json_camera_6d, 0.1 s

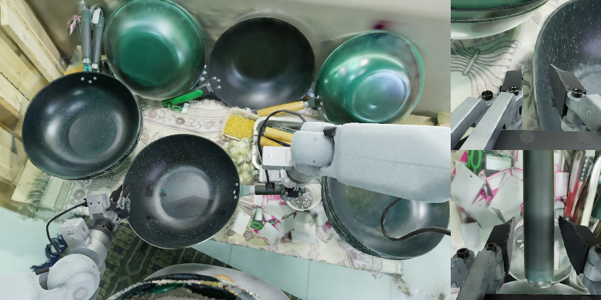R 155 107 854, -5 37 93, 6 -92 38, 41. L -282 106 886, 8 -53 85, 97 -14 -18, 24. Camera 939, 0 -39 -92
{"right": {"position": [0.155, 0.107, 0.854], "rotation": [-0.997, -0.074, -0.021, 0.061, -0.925, 0.376], "gripper": 0.041}, "left": {"position": [-0.282, 0.106, 0.886], "rotation": [-0.211, -0.839, -0.502, 0.974, -0.136, -0.182], "gripper": 0.024}}

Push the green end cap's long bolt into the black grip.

{"right": {"position": [0.155, 0.107, 0.855], "rotation": [-0.997, -0.073, -0.020, 0.061, -0.924, 0.376], "gripper": 0.042}, "left": {"position": [-0.281, 0.102, 0.884], "rotation": [-0.214, -0.833, -0.511, 0.973, -0.135, -0.188], "gripper": 0.024}}
